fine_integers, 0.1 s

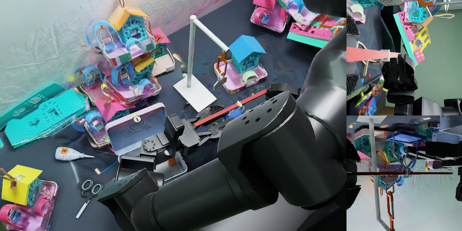R 182 -115 166, 88 47 6, -3 -8 100, 4. L 225 15 133, -26 -96 -9, -97 26 1, 19. Camera -22 469 1084, 33 -33 -89, -70 -71 0
18159,-11500,16640,9574,14867,16375,421,22532,1542,13261,10803,-13861,9712,1939

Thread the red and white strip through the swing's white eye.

18150,-11502,16654,9578,14861,16376,0,22524,1513,13268,10812,-13864,9713,2010
